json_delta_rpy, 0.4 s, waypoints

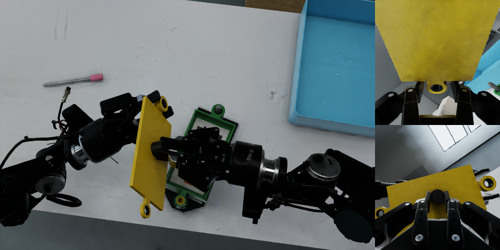R 312 53 308, 8 100 -2, 82 -8 -57, 27. L 403 73 267, 52 -81 29, -28 -48 -83, 47. Camera 174 -2 1019, 25 3 -97, 11 -99 0

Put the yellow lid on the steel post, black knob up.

{"right": {"rotation": {"roll": 0.0, "pitch": 0.1, "yaw": 0.1}, "grip": 0.00}, "left": {"position": {"x": -5.6, "y": 11.1, "z": -4.7}, "rotation": {"roll": 0.4, "pitch": 0.4, "yaw": 0.3}, "grip": 0.59}}
